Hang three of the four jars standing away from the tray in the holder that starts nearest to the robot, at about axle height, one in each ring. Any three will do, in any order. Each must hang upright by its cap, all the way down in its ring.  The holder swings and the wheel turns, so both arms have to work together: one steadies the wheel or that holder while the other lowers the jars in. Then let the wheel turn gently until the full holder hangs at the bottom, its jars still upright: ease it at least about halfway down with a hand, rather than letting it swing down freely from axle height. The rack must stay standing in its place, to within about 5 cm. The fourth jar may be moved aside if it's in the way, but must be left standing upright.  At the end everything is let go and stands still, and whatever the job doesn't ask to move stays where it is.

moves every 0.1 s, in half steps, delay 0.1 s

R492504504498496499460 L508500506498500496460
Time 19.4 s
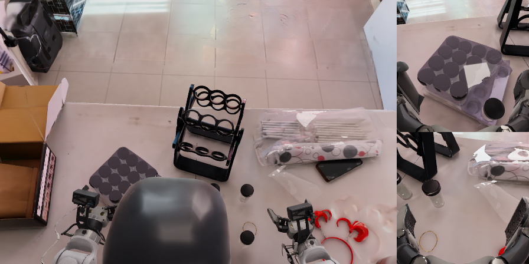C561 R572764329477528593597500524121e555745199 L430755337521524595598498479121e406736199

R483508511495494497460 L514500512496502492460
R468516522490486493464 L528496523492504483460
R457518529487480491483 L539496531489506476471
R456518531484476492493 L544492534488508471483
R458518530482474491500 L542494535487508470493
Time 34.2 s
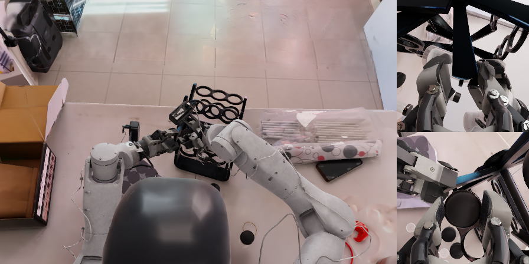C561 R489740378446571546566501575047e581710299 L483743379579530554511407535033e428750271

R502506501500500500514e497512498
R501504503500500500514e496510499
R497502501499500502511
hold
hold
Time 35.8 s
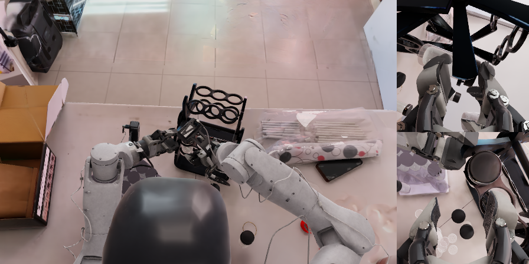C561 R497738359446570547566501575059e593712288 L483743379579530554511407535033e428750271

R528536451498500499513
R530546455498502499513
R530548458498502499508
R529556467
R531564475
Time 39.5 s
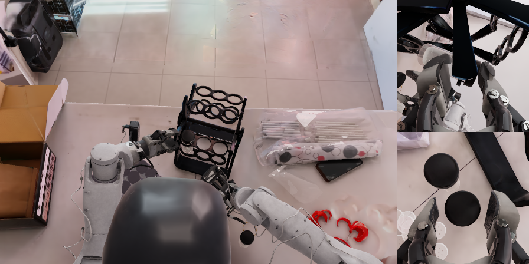C561 R513788349447570548568501573059e601724266 L483743379579530554511407535033e428750271

R500510500498500499473
R500506500500500500473
R500502500500500500483
R501502498500500500486
R501502498500500500486
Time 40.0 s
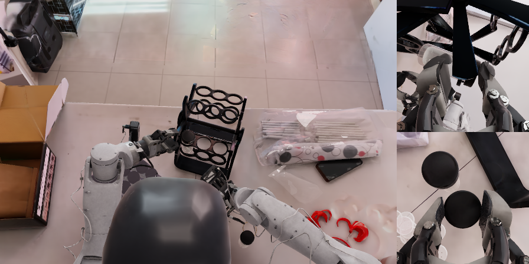C561 R513789349447570548568501573047e601724266 L483743379579530554511407535033e428750271

R501502498500500500486
R501494498
R501486498
R502458497
R506430499
R507406500
R508398496
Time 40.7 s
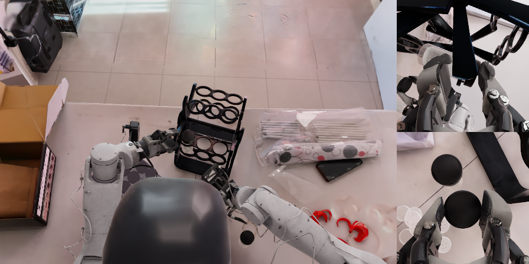C561 R514779347448572546568502573047e604721266 L483743379579530554511407535033e428750271

R504390498
R502390501
R498388506e503488507
R493388510e497496515
R486388514
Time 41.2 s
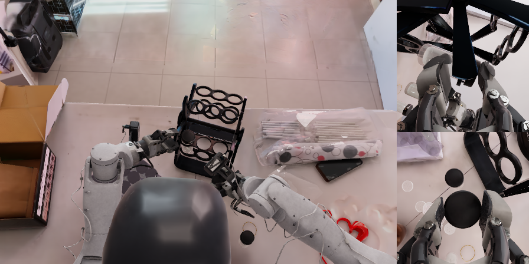C561 R515753346448572546568502573047e606715267 L483743379579530554511407535033e428750271

R482388517
R478388526
R475392531
R472400542
R470406549
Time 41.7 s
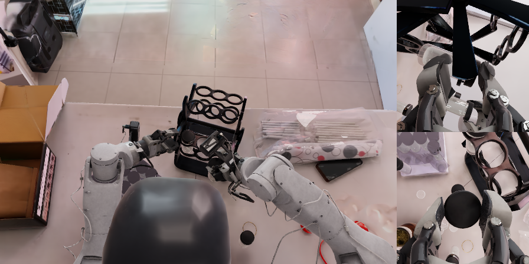C561 R510729352448572546568502573047e601712279 L483743379579530554511407535033e428750271

R471426558
R475448560
R482468548
R488482543
R492492541e489474519
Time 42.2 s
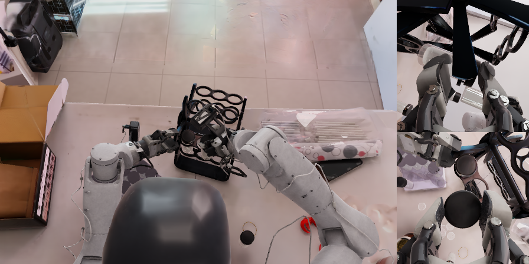C561 R505719364448571547568501574047e592709291 L483743379579530554511407535033e428750271

R494496534e494472516
R498496528
R496496524
R495494518
R497494515
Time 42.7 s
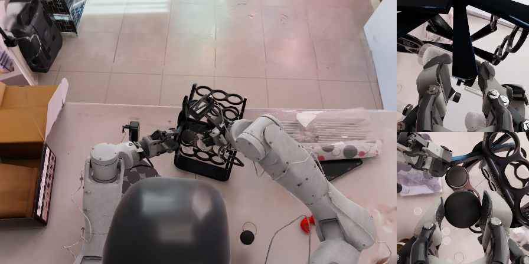C561 R504719371448571547568501573047e590705294 L483743379579530554511407535033e428750271

R497496515e501482506
R497498515e501480506
R502498516
R501496513
R498494506
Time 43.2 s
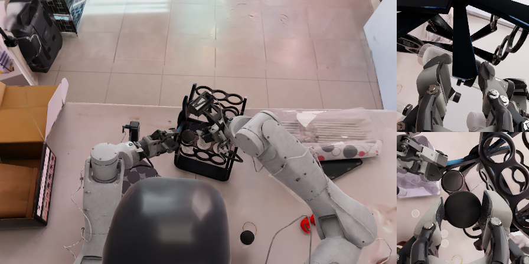C561 R504720374448571547568501573047e590703295 L483743379579530554511407535033e428750271

R499492502
R499492502
R499494502
R499494502
R499494502
R500496500
hold
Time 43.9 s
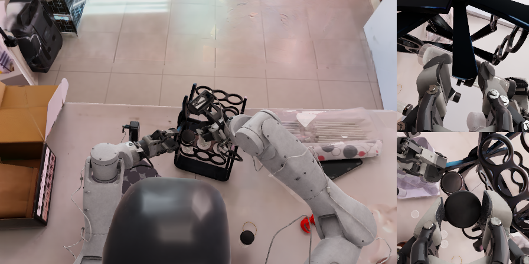C561 R504720374448571548568501573047e590703295 L483743379579530554511407535033e428750271

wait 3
R500506500
R498512499
R499518497
R501520498
R500520500
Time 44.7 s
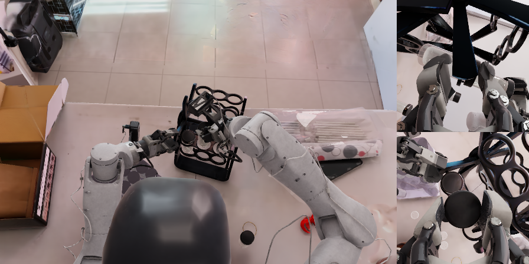C561 R503721374447570548568501573047e590704294 L483743379579530554511407535033e428750271

R500520500
R498518499
R500512500
R500506500
R500504500
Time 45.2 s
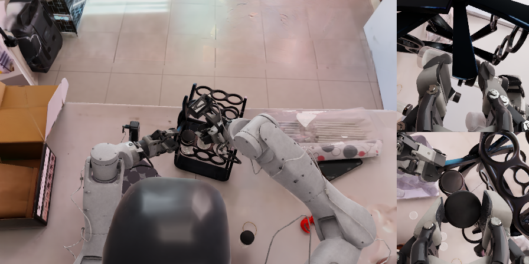C561 R503724374447570548568501573047e590705294 L483743379579530554511407535033e428750271

R500504500
R500504500
R500504500
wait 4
R500520500
R500542500
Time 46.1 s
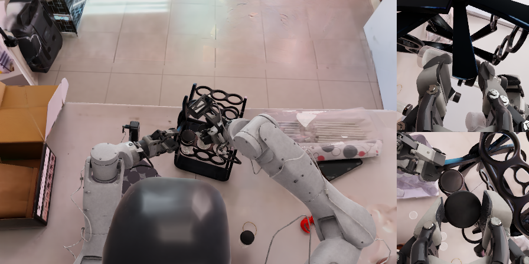C561 R503725374447570548568501573047e590706294 L483743379579530554511407535033e428750271

R502552497
R502546497
R501538498
R501530498
R501522498
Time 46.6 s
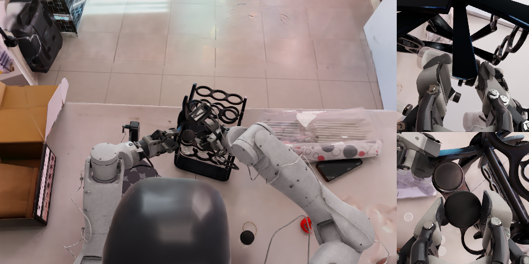C561 R503736374447570548568501573047e591710292 L483743379579530554511407535033e428750271

R501518498
R501516498
R503516499
R503514499
R503516499
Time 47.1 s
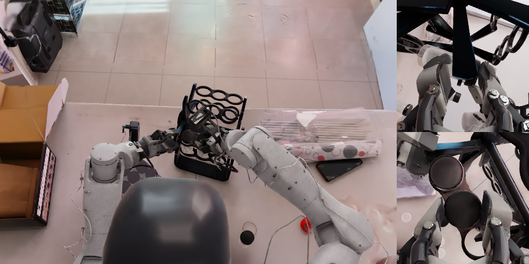C561 R503740374447570548568501573047e591711291 L483743379579530554511407535033e428750271

R503510499
R503506499498500499514
R502504501500500500514
R500502500500500500511e496508499
hold
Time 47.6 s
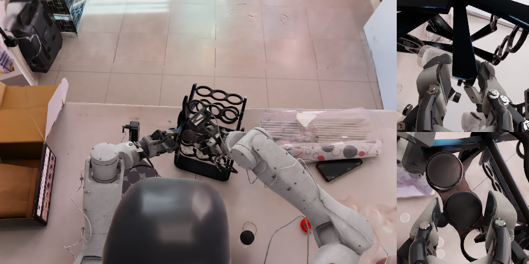C561 R503741374448571548568501573059e591712291 L483743379579530554511407535033e428750271

hold
hold
hold
R501494498
R501486498
R500472486
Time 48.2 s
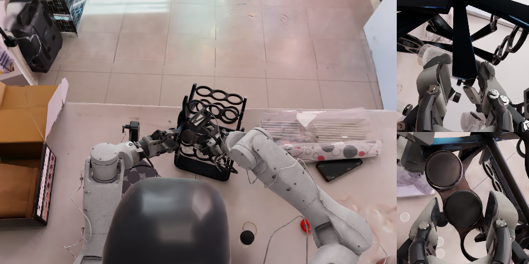C561 R503741374448571547568501573060e591712290 L483743379579530554511407535033e428750271

R499460473501498498500
R499470451501496498500
R500484435500494500500
R500496450
R499514454499496497500
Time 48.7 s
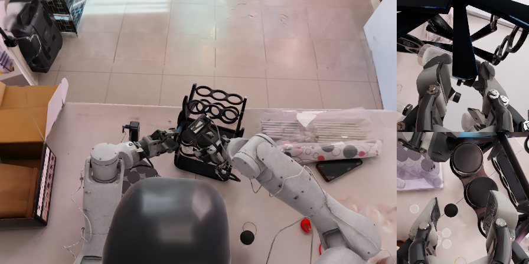C561 R503735363447571545565501576060e595711287 L483743379579530554511407535033e428750271

R497530443499494497500
R495532446498494499500e513522473
R496546459497496498512e507526476
R496558466497496498512
R498556470498496499508
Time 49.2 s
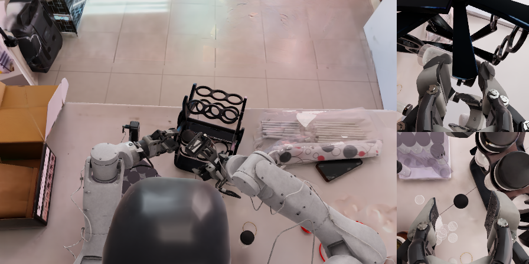C561 R502745352446573542562500578070e598715281 L483743379579530554511407535033e428750271

R500560478498496499500
R502568487498496499500
R502564489497496498500
R505566496
R506568502498498499500
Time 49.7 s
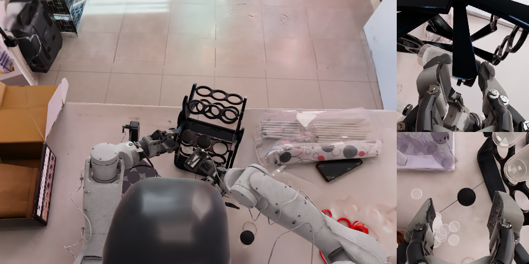C561 R501759349445573541559500581072e598719277 L483743379579530554511407535033e428750271

R506568499e492528487
R502554501498498499500e489528491
R499542502
R499534504
R501530503
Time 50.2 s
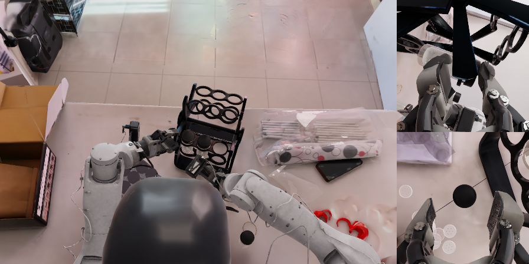C561 R502772350445574539558500582072e597723275 L483743379579530554511407535033e428750271

R499524502497498501500
R499520502
R499510502
R500510500
R499514502
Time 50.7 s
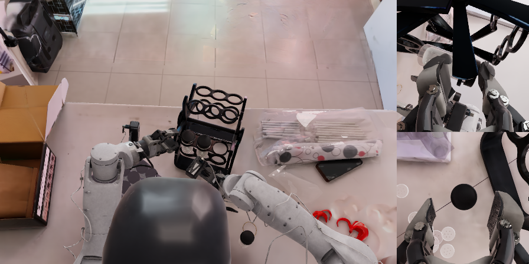C561 R502776350444574538557501582072e596725275 L483743379579530554511407535033e428750271

R499518502
R497516501
R500508500
hold
hold
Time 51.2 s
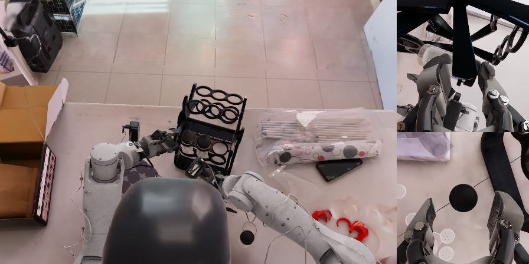C561 R502778350444574538557501582072e595726275 L483743379579530554511407535033e428750271

hold
R496512502
R491522506
R489530505498500499493
R491528503498500499493
R493524503
